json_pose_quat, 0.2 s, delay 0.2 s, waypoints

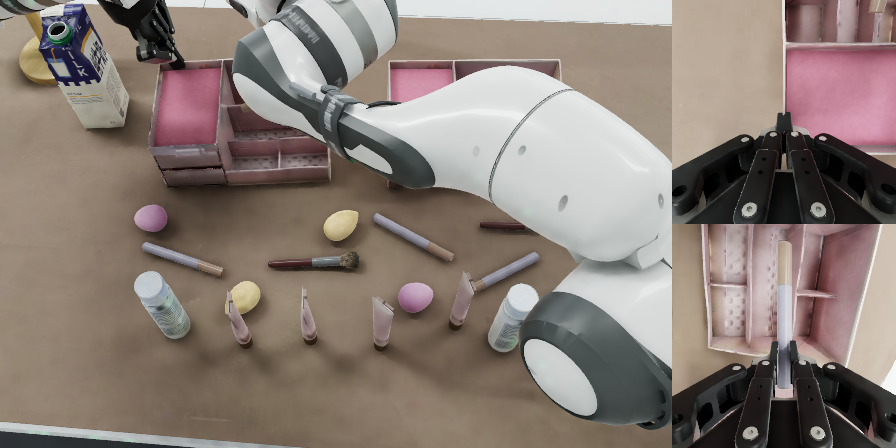R 639 137 139, 25 8 -96, 94 21 26, 13. L 702 345 113, 3 -26 -96, -99 -12 0, 3. Camera -5 -3 863, 50 8 -86, 9 -99 -4
{"right": {"position": [0.639, 0.137, 0.139], "rotation": [0.076, 0.617, 0.776, 0.109], "gripper": 0.013}, "left": {"position": [0.702, 0.345, 0.113], "rotation": [0.089, 0.743, -0.656, 0.100], "gripper": 0.003}}

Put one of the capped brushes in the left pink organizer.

{"right": {"position": [0.641, 0.151, 0.119], "rotation": [0.073, 0.612, 0.777, 0.130], "gripper": 0.000}, "left": {"position": [0.702, 0.345, 0.114], "rotation": [0.087, 0.740, -0.660, 0.097], "gripper": 0.000}}
